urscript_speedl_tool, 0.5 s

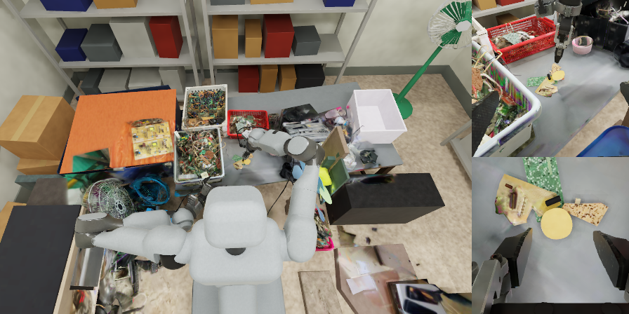R 67 1311 777, -10 98 20, 66 -9 75, 57. L -97 1176 543, 49 35 80, 85 0 -52, 99. Camera 1408, -1 86 51, 100 1 0

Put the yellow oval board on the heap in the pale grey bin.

speedl(in_tool([-0.018, -0.007, 0.126, 0.06, -0.09, -0.10]), a=5) # right
rq_move(111) # right
speedl(in_tool([0.000, 0.000, 0.000, 0.00, 0.00, 0.00]), a=5) # left
rq_move(0) # left
